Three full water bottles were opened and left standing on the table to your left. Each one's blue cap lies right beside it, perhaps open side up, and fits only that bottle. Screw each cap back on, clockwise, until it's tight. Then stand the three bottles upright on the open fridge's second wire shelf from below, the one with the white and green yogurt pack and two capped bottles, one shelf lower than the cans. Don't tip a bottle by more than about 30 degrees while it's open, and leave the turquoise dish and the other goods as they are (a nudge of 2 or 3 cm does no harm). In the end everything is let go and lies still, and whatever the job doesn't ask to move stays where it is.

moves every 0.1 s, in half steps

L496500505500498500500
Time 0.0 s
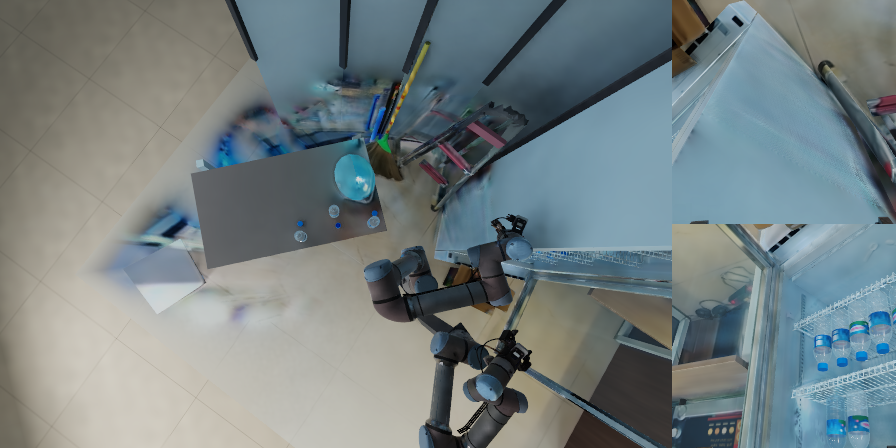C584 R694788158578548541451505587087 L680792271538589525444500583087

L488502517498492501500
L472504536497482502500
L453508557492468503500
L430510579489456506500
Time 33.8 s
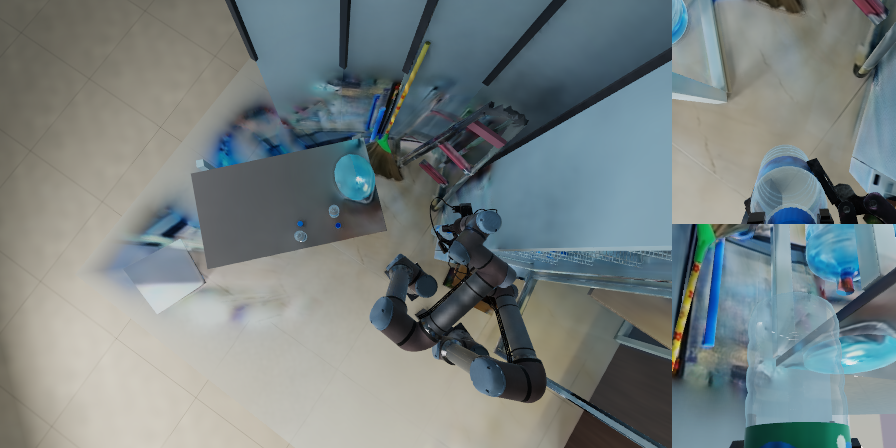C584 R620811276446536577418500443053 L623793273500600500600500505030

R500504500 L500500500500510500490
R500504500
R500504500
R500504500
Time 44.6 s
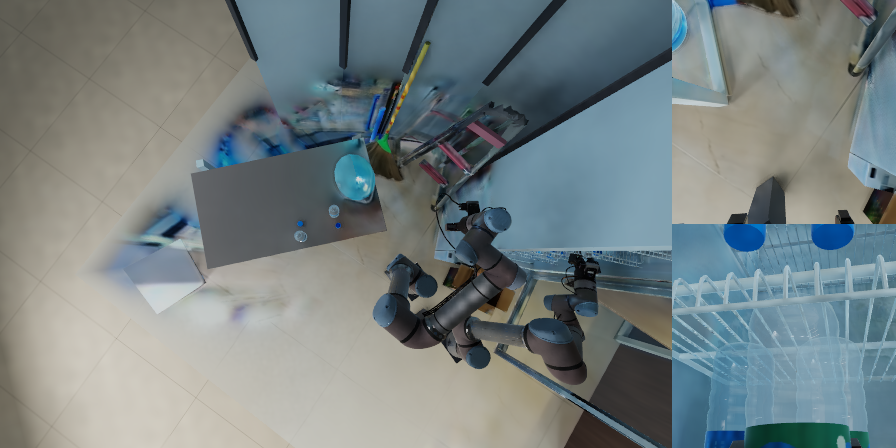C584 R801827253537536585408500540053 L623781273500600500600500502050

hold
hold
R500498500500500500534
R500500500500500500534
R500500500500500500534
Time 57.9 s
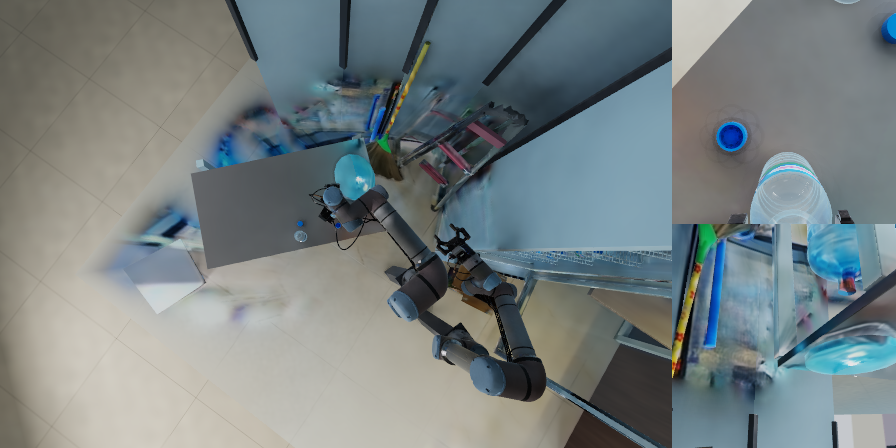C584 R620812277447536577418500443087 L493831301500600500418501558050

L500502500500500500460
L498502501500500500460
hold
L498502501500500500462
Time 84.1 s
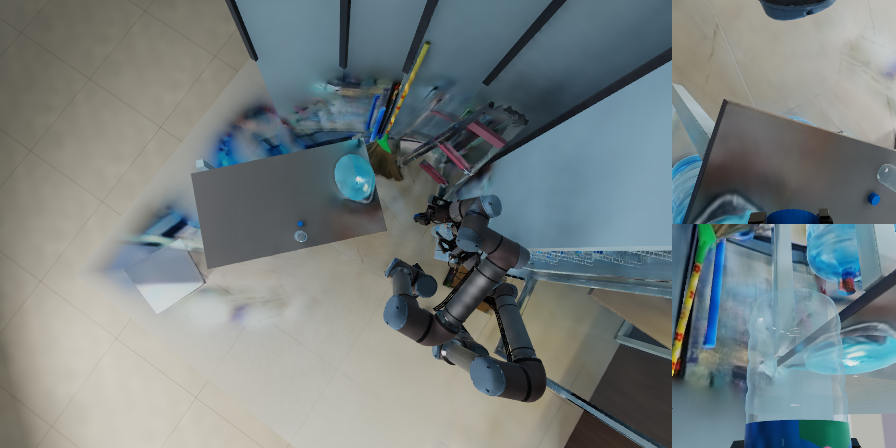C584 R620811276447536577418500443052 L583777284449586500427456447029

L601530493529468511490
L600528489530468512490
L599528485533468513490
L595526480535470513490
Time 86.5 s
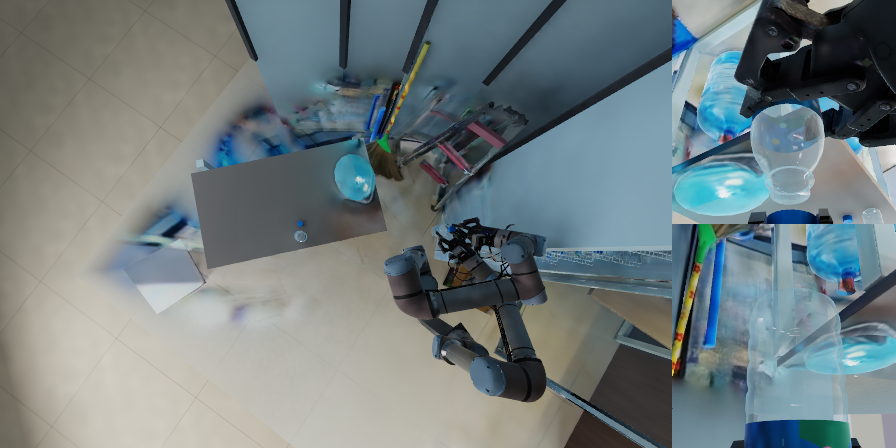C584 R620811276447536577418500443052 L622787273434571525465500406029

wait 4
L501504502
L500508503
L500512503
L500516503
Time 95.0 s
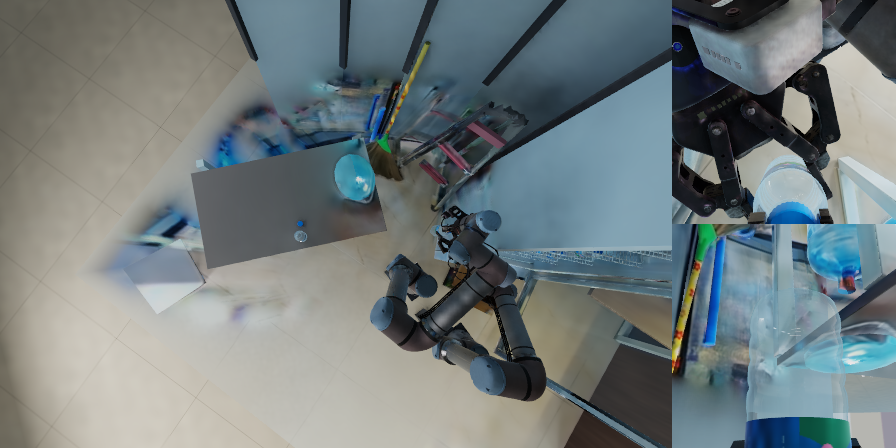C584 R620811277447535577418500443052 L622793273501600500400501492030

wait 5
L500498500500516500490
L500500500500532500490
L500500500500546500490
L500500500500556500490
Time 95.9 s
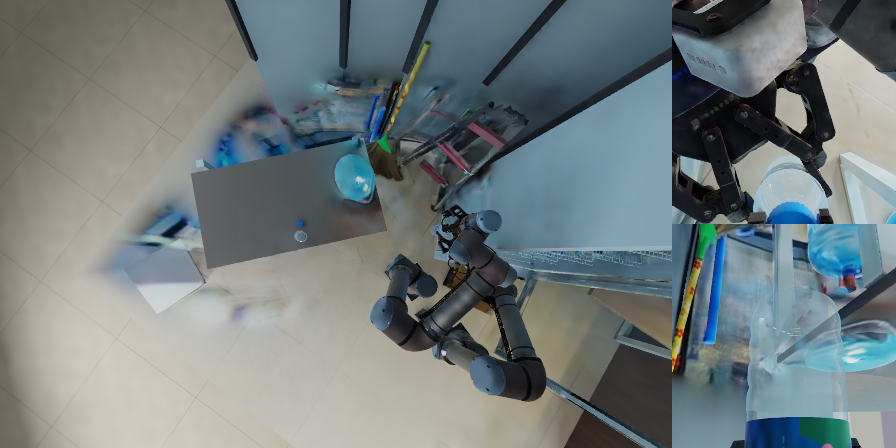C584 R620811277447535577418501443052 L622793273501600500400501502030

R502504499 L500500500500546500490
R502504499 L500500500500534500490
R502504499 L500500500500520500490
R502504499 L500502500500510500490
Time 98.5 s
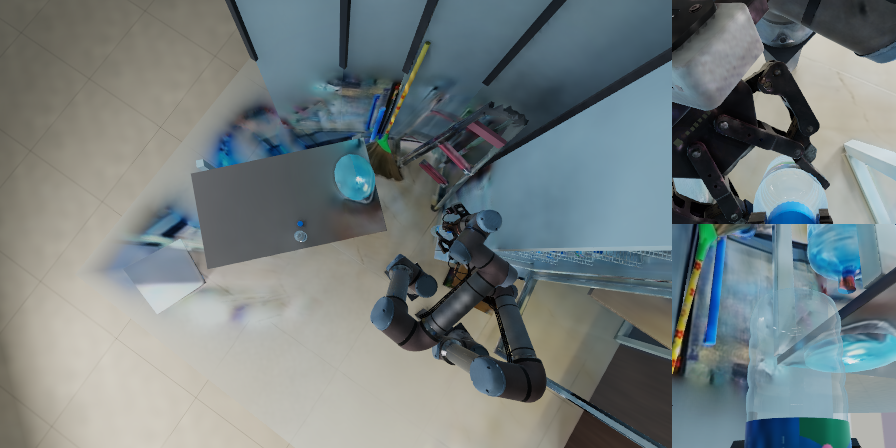C584 R620811276447535577418500443052 L622792273500600500402501519029

R500506500 L501500502502500499521
R500506500 L501500502502500499521
R500504500 L500452500500500500518
L499406498
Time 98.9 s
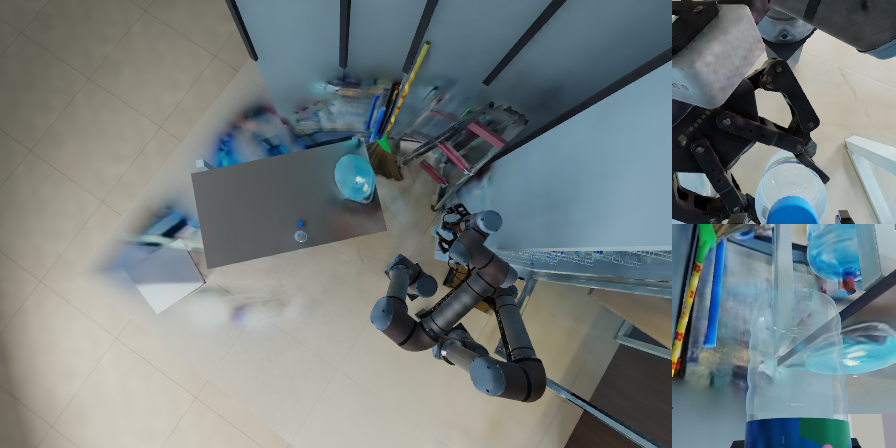C584 R620811276447536577418500443052 L623790274501600501402501519050

L499408498
L499428498
L499458498
L499480498
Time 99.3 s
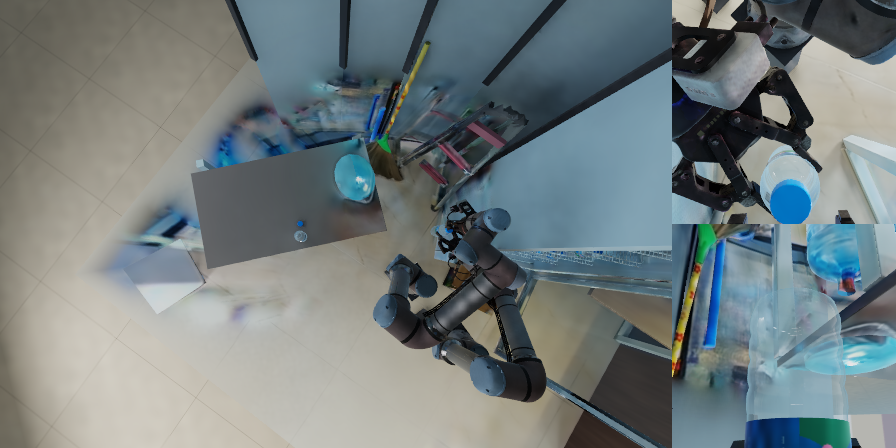C584 R620811276447536577418500443052 L623781274501600501402501519050

L499492498
hold
hold
hold
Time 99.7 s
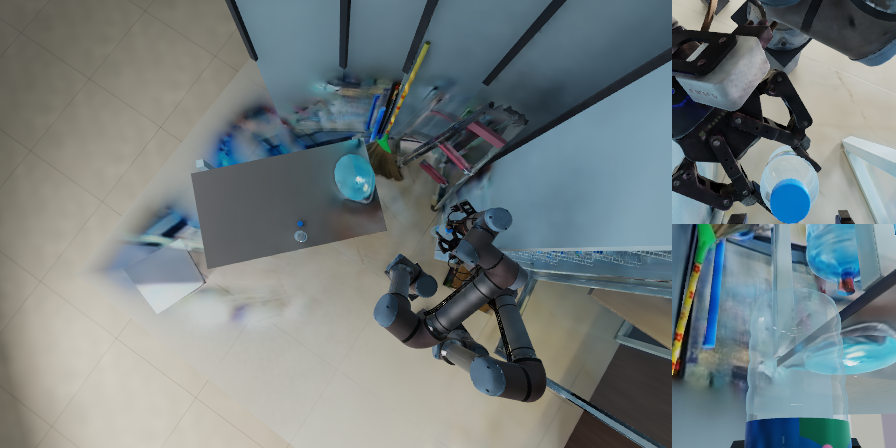C584 R620811276447536577418500443052 L622780274501600501402501519050

hold
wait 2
R513498497497504500490
R547488492496518498490
R600476479492538496490
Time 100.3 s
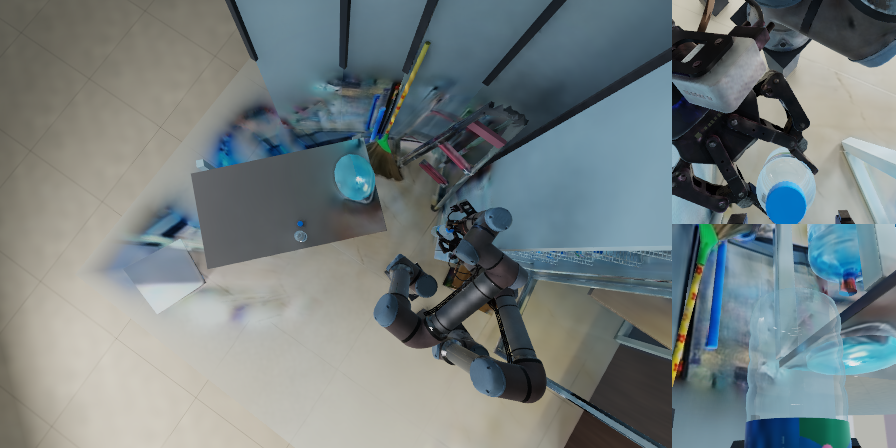C584 R622811276449536578416500445052 L622780274501600500402501519050

R660466458489562496490
R716458427485586497490
R762456388485606497490
R714466401489588499490
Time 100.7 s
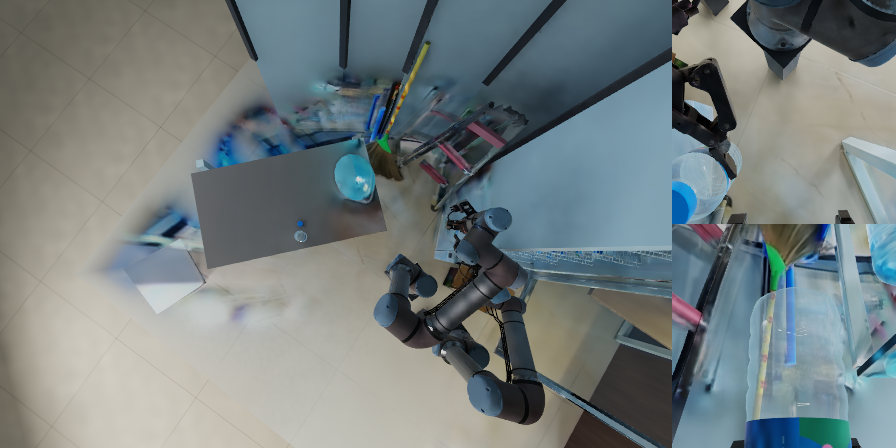C584 R645806269476542588404499474052 L622780274501600500402501519050

R730472366490596497490
R736478331492604499490
R687486359494582499490
R695490328497592500490
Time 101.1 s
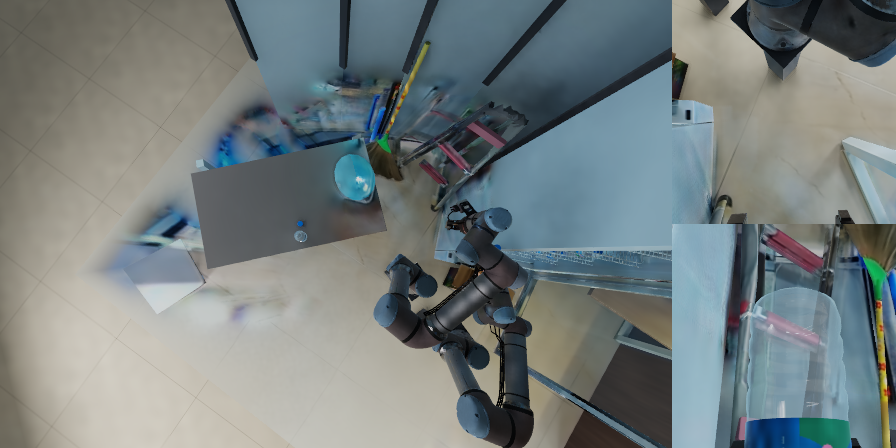C584 R671803253511545589401499513052 L622780274501600500402501519050

R686496309499592498490
R643500345499574498490
R636504335502574499490
R613506348502566499490
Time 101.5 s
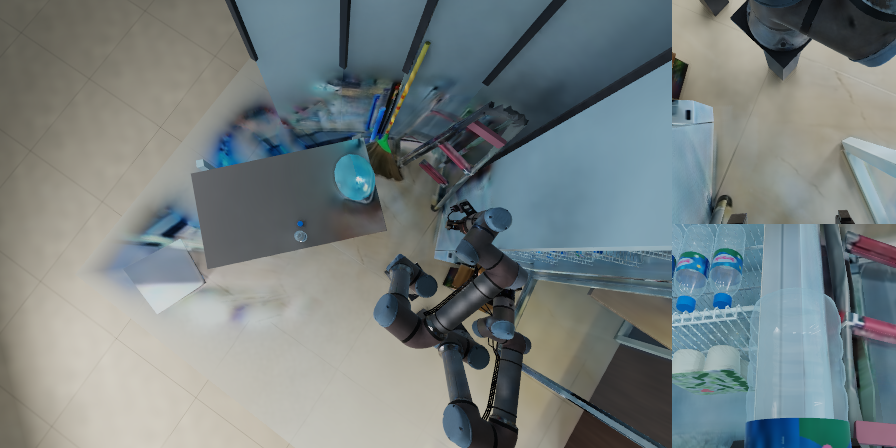C584 R691802233540545580411500545052 L622780274501600500402501519050

R590506371503554498490
R562506407502538499490
R536504442502524499490
R518504468500512500490
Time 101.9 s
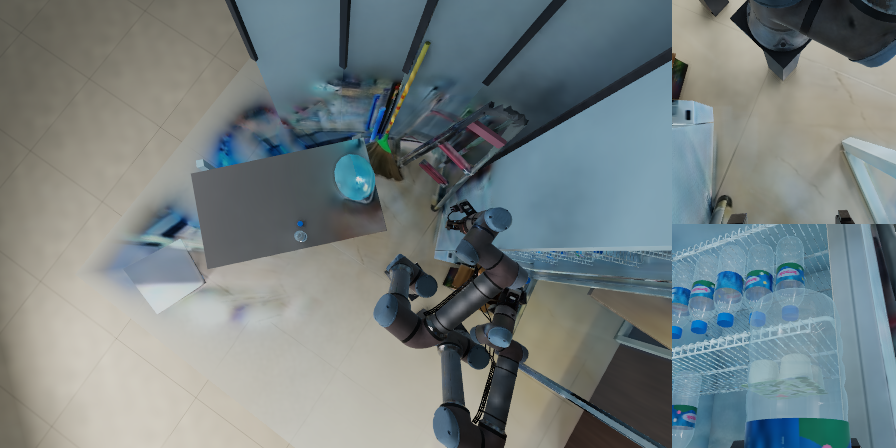C584 R699803220554544572420500560052 L622780274501600500402501519050

R511504484500506500490
R504502492
R504502495
hold
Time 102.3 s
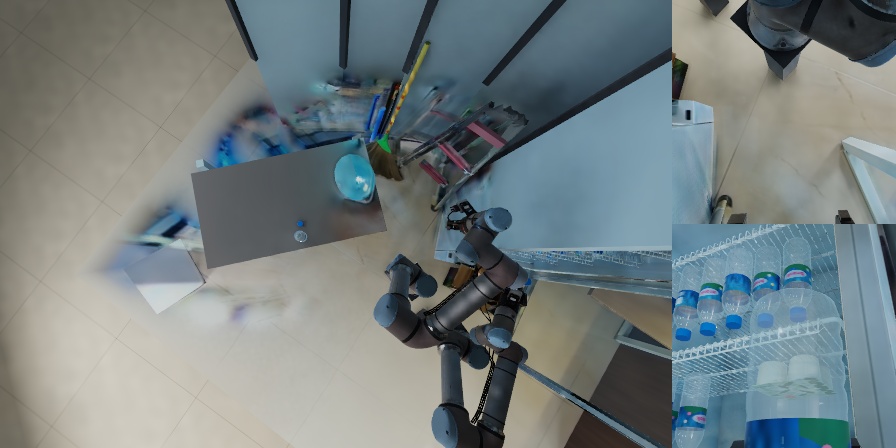C584 R700803219555544571421500562052 L622780274501600500402501519050

hold
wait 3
R503502508
R516506521498496501490
R538514539496494501490
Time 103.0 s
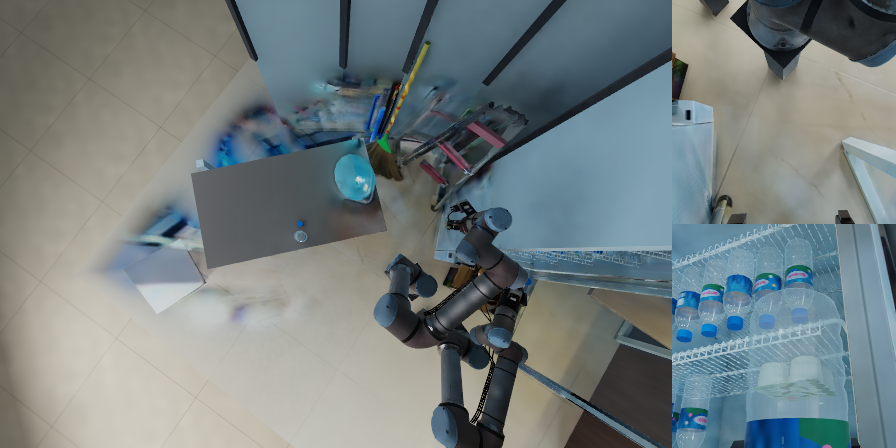C584 R701803220555544571421500562052 L622780274501600500402501519050

R566522560496490501490
R597528577497486502490
R630536587497482502490
R660540587500478503490
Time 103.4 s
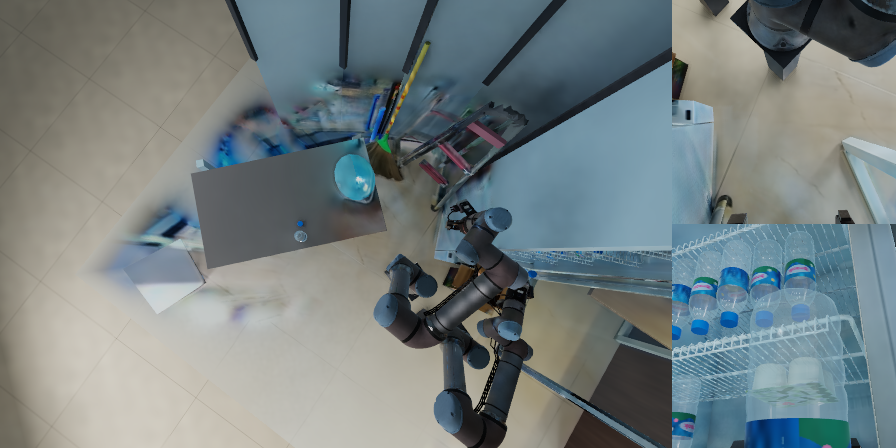C584 R711807228551547572418500557052 L622780274501600500402501519050

R684544576503476500490
R705544557507476500490
R714540533510476497490
R714536507514478495490
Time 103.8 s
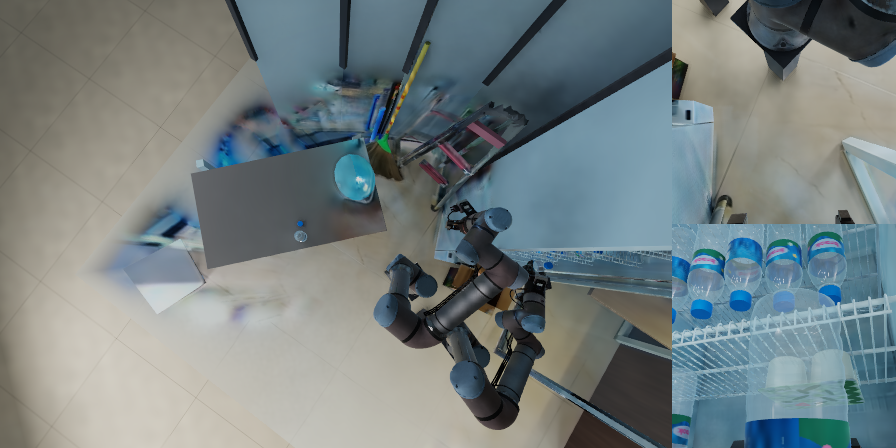C584 R734813236543545578413499549052 L622780274501600500402501519050

R703532485516480491490
R682526468516484491490
R650520463516486491490
R612514465511490491490
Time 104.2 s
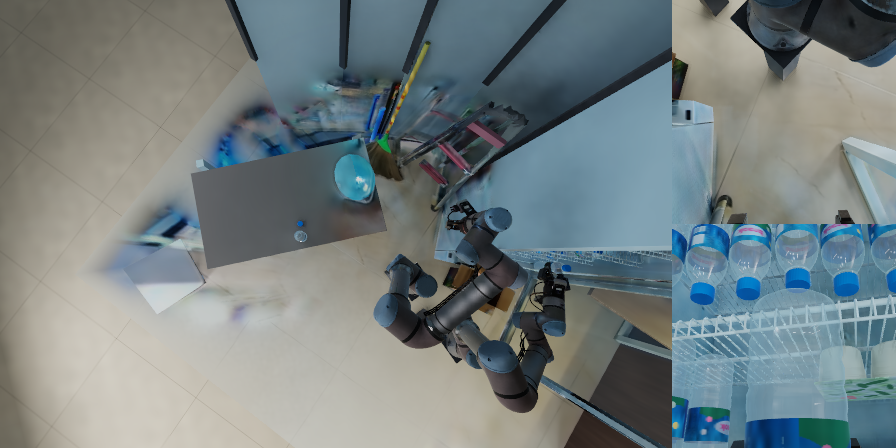C584 R756816234539539583409499542052 L622780274501600500402501519050

R572508475508494494490
R541504484505496496490
R521502491
R510500497
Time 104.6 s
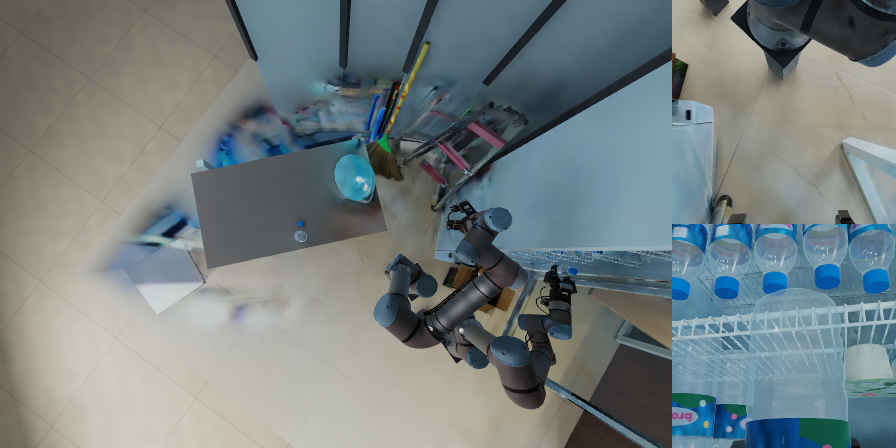C584 R763817231538536585409500541052 L622780274501600500402501519050

R504498499
hold
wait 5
R510500513
R531496550
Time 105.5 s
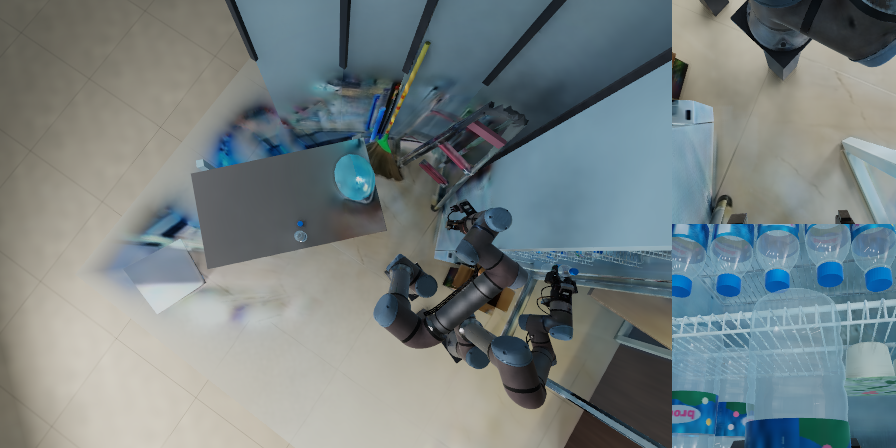C584 R764817231537536585408500540052 L622780274501600500402501519050

R555496599
R572498649
R572502676
R558506665
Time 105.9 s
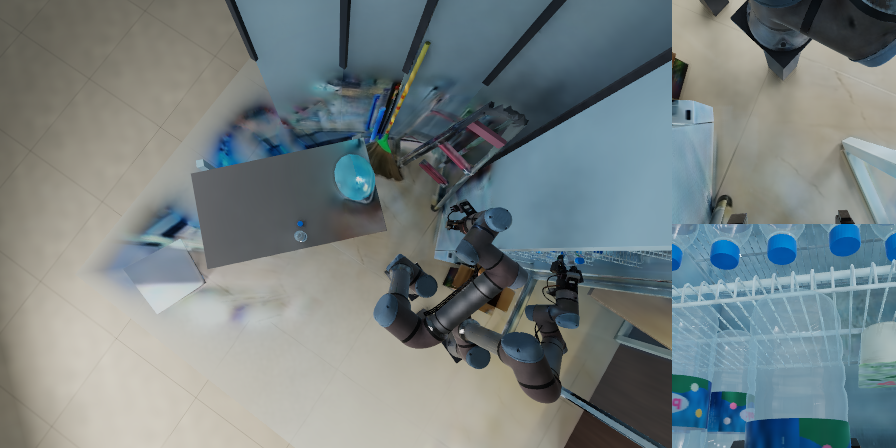C584 R772816246537536585408500540052 L622780274501600500402501519050

R538508622
R521506580
R510504543
R504502522
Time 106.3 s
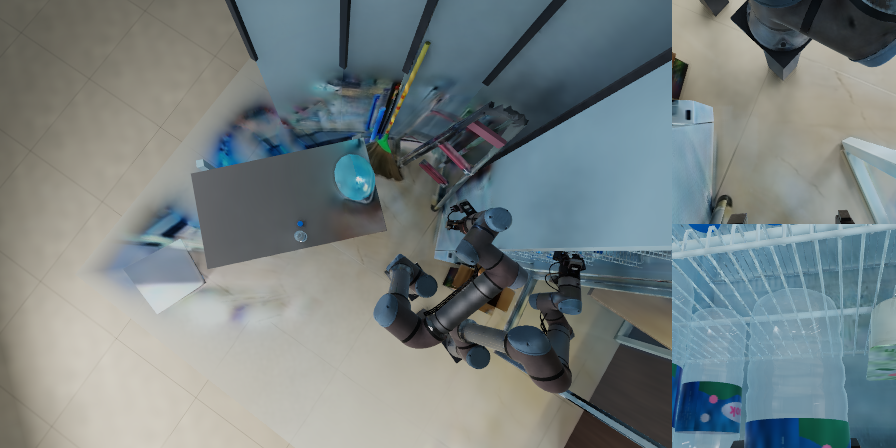C584 R775817258537536585408500540052 L622780274501600500402501519050

R502502509
R501502504
hold
hold
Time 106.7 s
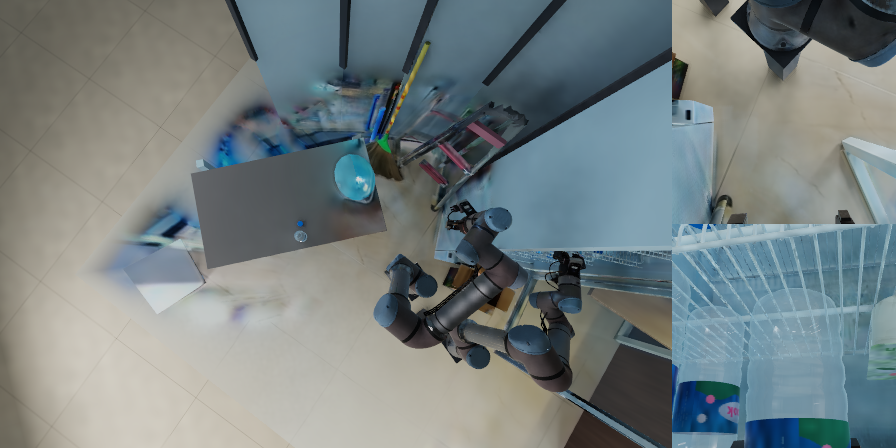C584 R775817259537536585408500540052 L622780274501600500402501519050

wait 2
R499518498
R499552498
R499570498
R499562498
R499546498
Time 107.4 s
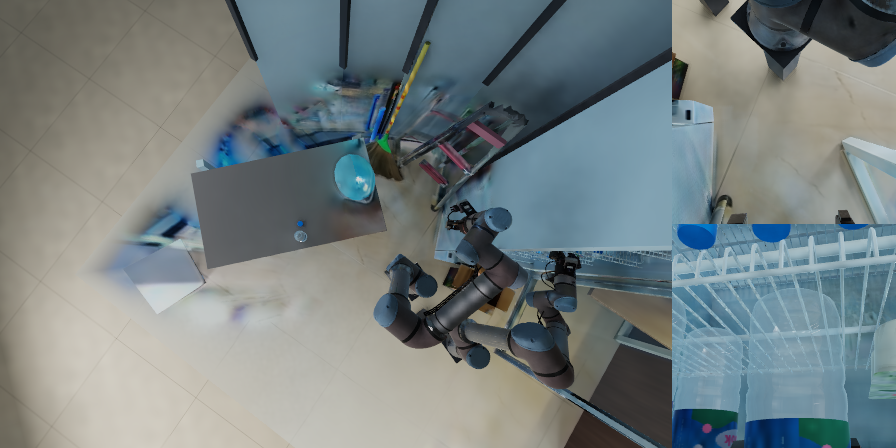C584 R775823259537536585408500540052 L622780274501600500402501519050

R499526498
R500514500
R500508500
R500504500
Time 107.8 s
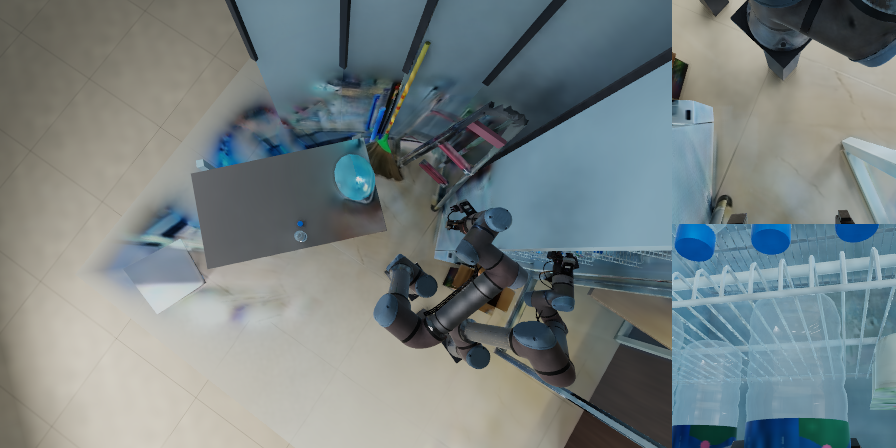C584 R775826259537536585408500540052 L622780274501600500402501519050

hold
hold
hold
hold
R500500500500500500535
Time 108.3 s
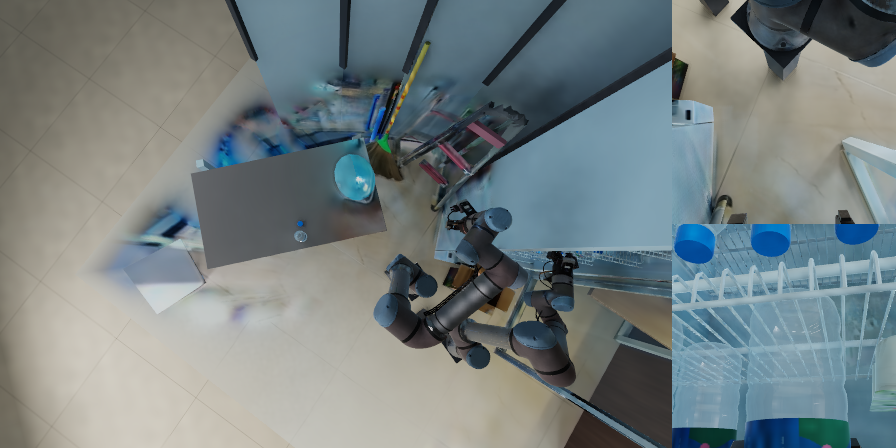C584 R775826259537536585408500540052 L622780274501600500402501519050

R500500500500500500535
R500500500500500500535
R500500500500500500535
R500500500500500500532
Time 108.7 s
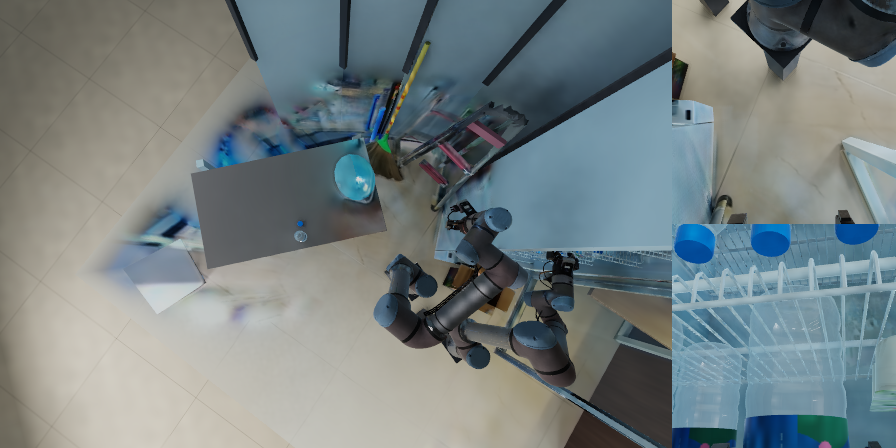C584 R775826259537536585408500540079 L622780274501600500402501519050

R500500500500500500515
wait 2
R495494481
R483480435
R462466381
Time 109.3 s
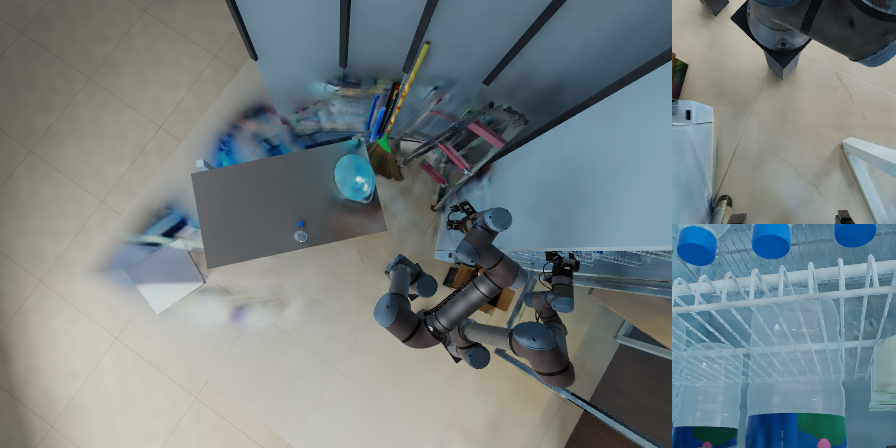C584 R775825256537536585408500540087 L622780274501600500402501519050

R439458338
R422460326
R424470352
R441482397
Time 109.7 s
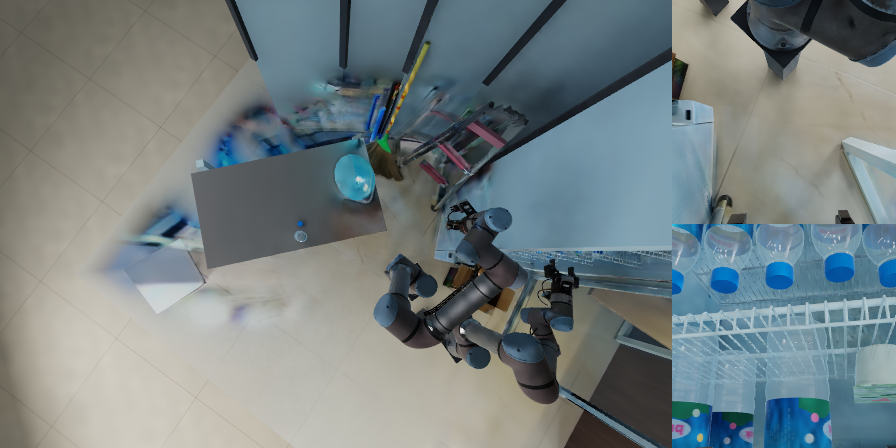C584 R767820237537536585408500540087 L622780274501600500402501519050

R463492438
R480496467
R491500484
R497500492
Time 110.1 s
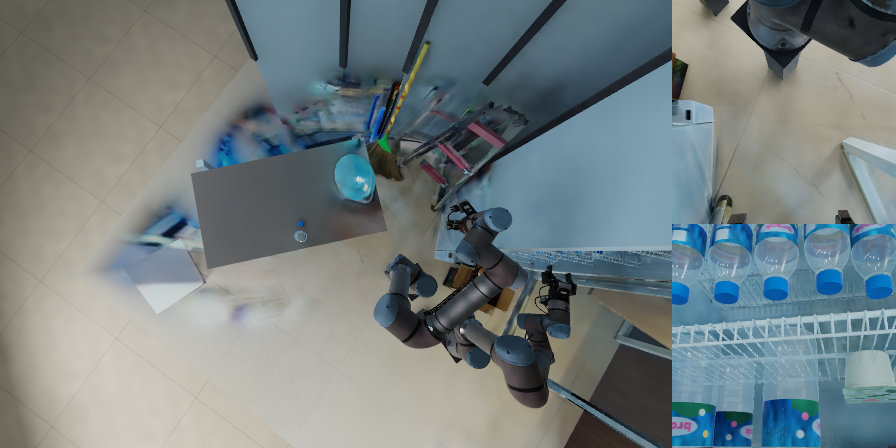C584 R763820231537536585408500540087 L622780274501600500402501519050

hold
hold
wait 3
R494498505
R474494512497502502500
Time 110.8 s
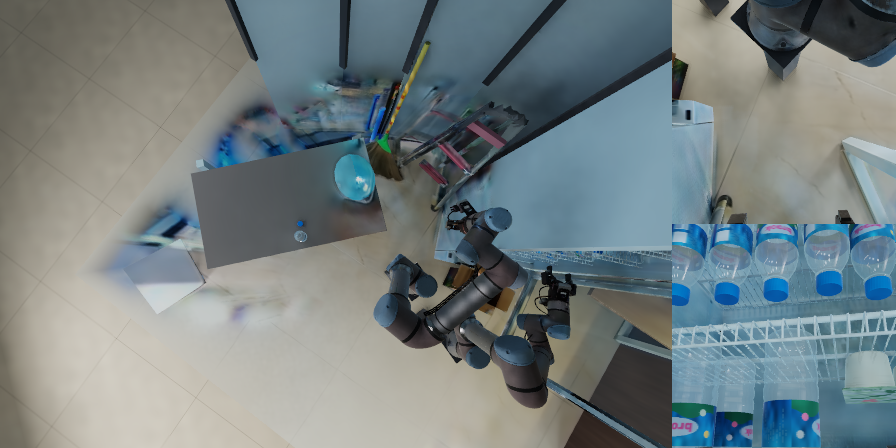C584 R763820231537536585408500540087 L622780274501600500402501519050

R444490525494504505500
R406482535490508507500
R370476537488512507500
R336468533486516508500
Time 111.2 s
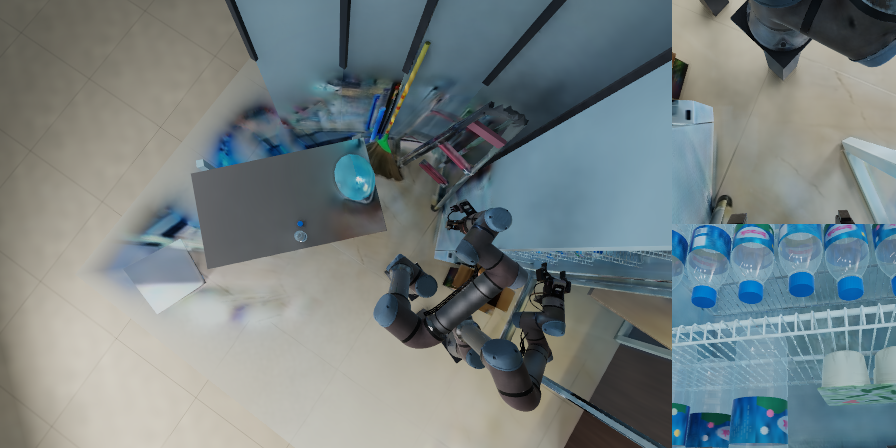C584 R754818235539540583410499543087 L622780274501600500402501519050

R309460518485518507500
R294454497486522505500
R288448471490524503500
R292446445494524502500
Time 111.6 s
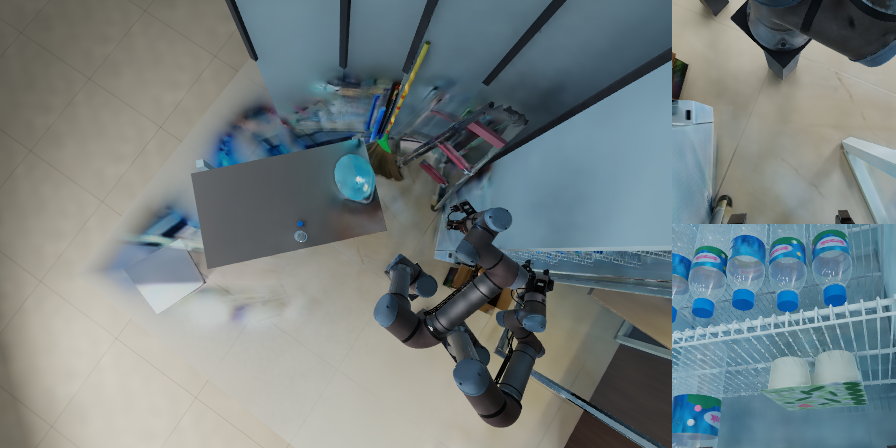C584 R730812236545546577414500550087 L622780274501600500402501519050

R306444424497524500500
R328446410502522499500
R357452406505520496500
R387460412505518496500
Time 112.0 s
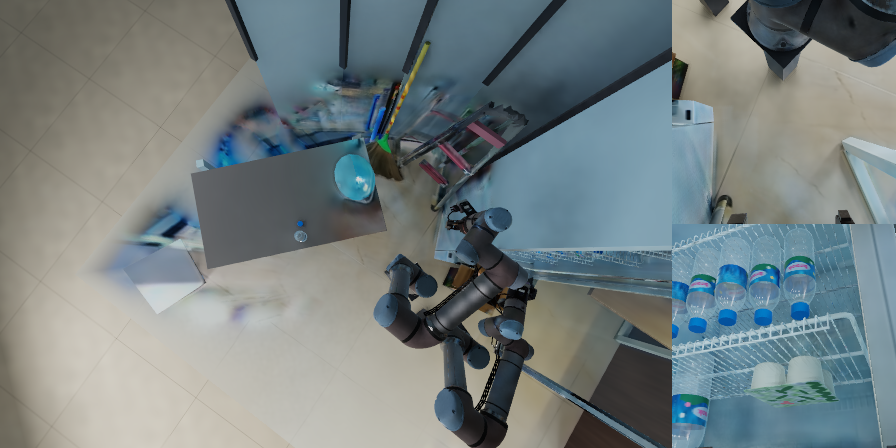C584 R708806226552546572419500558087 L622780274501600500402501519050

R421470430505512496500
R451480452503508498500
R471488472
R485494484
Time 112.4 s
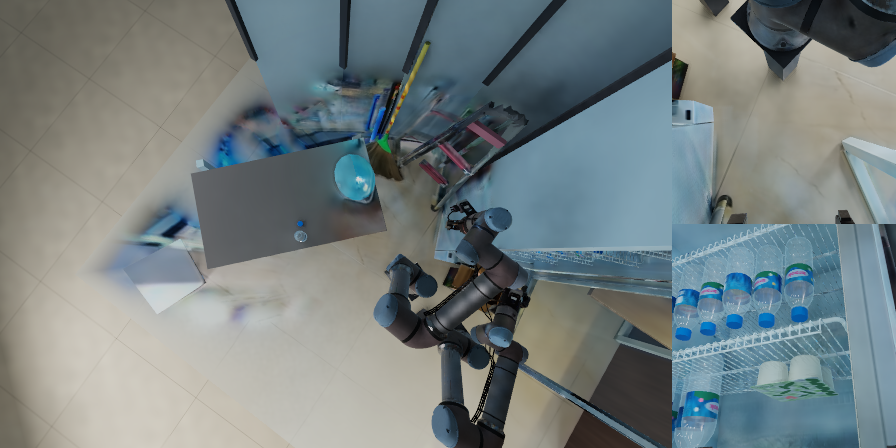C584 R701803220555544571421500562087 L622780274501600500402501519050

R492498493
R496500495
hold
hold
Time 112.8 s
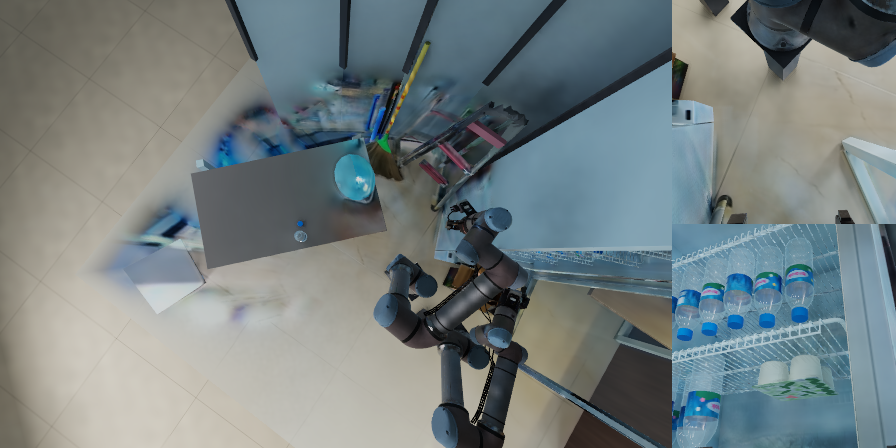C584 R700803219556544571421500562087 L622780274501600500402501519050

R491500512500496500500
R471498548498482501500
R436496597498460501500
R390492652498436501500
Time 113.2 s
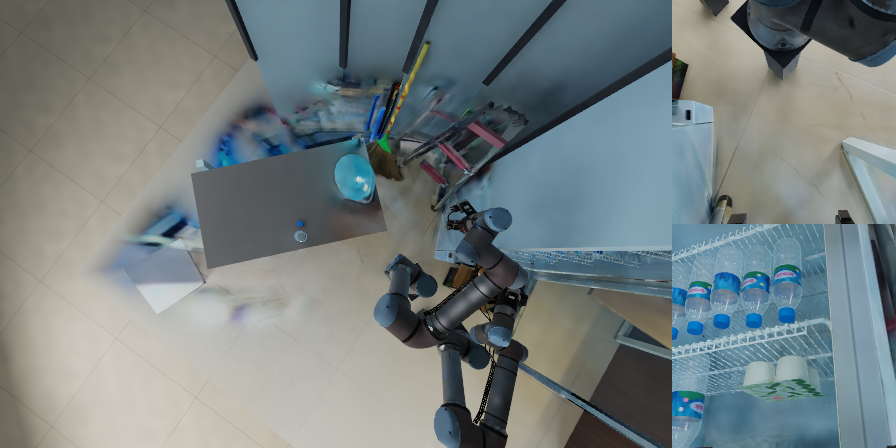C584 R697803224550545574417500556087 L622780274501600500402501519050

R341494697500412503500
R363496666500426503500
R325502682501412502500
R288510687504400502500
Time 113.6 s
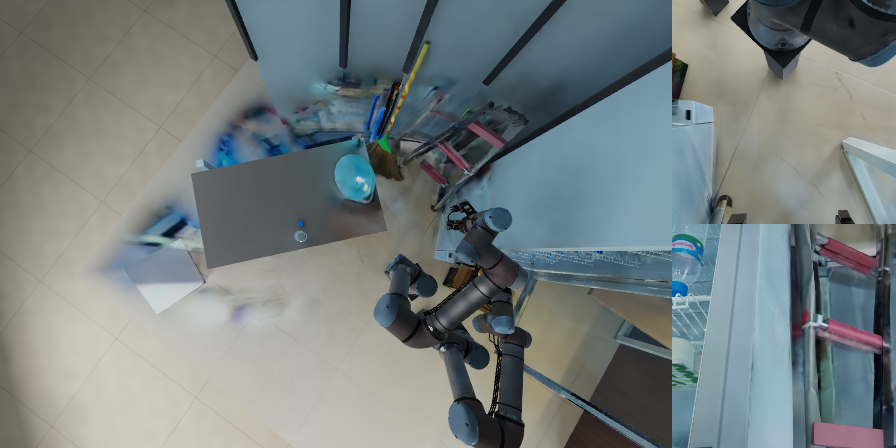C584 R679803245523545586403499526087 L622780274501600500402501519050

R324510648506418501500
R288518650508406501500
R265528637511402501500
R311524605510422500500
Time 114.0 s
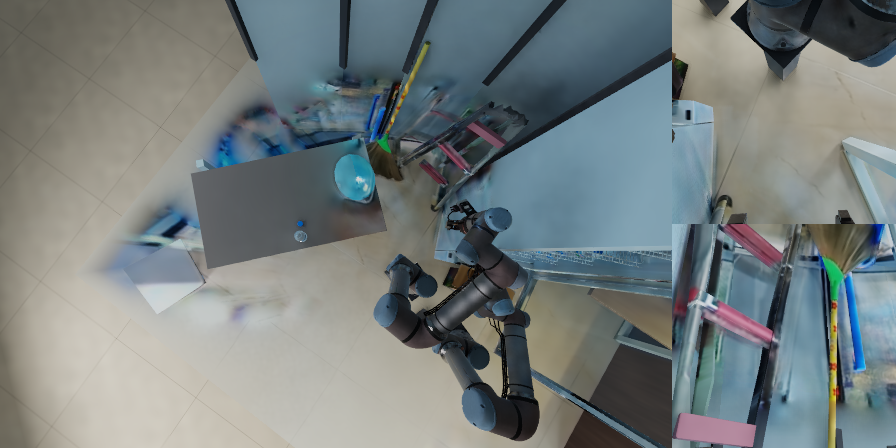C584 R654805264488543589401498487087 L622780274501600500402501519050

R294532593511418501500
R299536573512420503500
R310538558512424503500
R345534541512438503500
